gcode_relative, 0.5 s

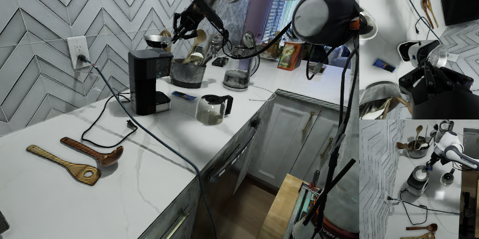R 707 -130 308, 39 50 -78, 48 61 63, 6. Camera 139 532 468, 52 -67 -53, -77 -64 6

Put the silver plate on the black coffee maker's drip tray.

G91 G1 X-18.1 Y-29.8 Z3.0 A0.0 B0.0 C0.0 S0.0
